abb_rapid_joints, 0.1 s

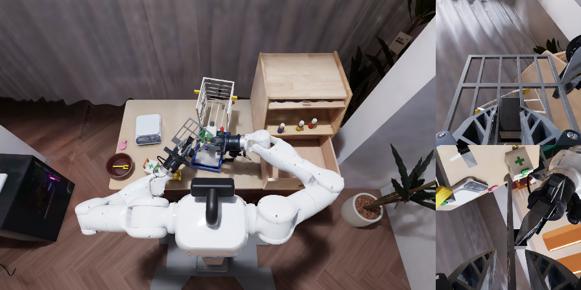R joints -36 -33 17 -106 -102 -16 -30, 394 30 258, 15 96 -25, -90 23 36, 29. L joints 80 -27 -30 -106 3 -42 42, 397 121 250, 69 -59 42, -40 -80 -45, 18. Camera -173 -10 1274, 48 -1 -88, 1 -100 1
T_ROB_R: MoveAbsJ [-35.8,-32.8,16.8,-106.0,-101.6,-16.1,-30.1], vmax, fine, tool0;
T_ROB_R: g_MoveTo 29.3;
T_ROB_L: MoveAbsJ [80.3,-27.2,-30.4,-105.7,2.8,-42.1,42.2], vmax, fine, tool0;
T_ROB_L: g_MoveTo 17.9;

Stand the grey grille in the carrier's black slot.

T_ROB_R: MoveAbsJ [-35.9,-34.0,16.6,-105.7,-101.8,-16.1,-29.2], vmax, fine, tool0;
T_ROB_R: g_MoveTo 30.0;
T_ROB_L: g_MoveTo 0.0;
